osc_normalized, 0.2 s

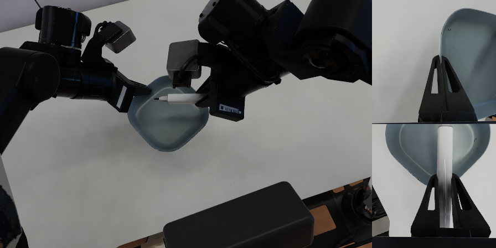R 260 -31 186, 18 45 -87, 93 -36 1, 15. L 332 54 123, -1 -71 -70, -83 -39 41, 3. Camera 80 53 650, 30 -9 -95, -30 -95 0

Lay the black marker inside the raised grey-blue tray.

[0.012, 0.040, -0.017, -0.003, 0.005, -0.010, 1.00, 0.006, -0.003, 0.014, -0.002, -0.004, 0.003, 1.00]
